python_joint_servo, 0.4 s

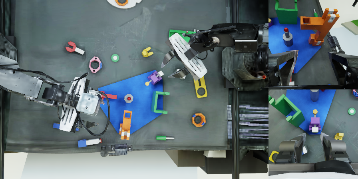R joints -9 -14 49 36 39 109, -36 -152 100, -31 38 -87, 79 61 -1, 36. L joints -21 -6 37 -15 15 1, -170 78 154, -32 -62 -71, -95 24 21, 59. Camera -122 0 852, 3 -6 -100, 0 -100 6
right.servo_j([-0.162, -0.247, 0.854, 0.631, 0.676, 1.898])
right.gripper.move(0.036)
left.servo_j([-0.370, -0.106, 0.640, -0.260, 0.265, 0.009])
left.gripper.move(0.059)

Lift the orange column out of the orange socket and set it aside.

right.servo_j([-0.159, -0.247, 0.838, 0.625, 0.673, 1.911])
right.gripper.move(0.037)
left.servo_j([-0.485, 0.051, 0.677, -0.440, -0.162, 0.129])
left.gripper.move(0.053)
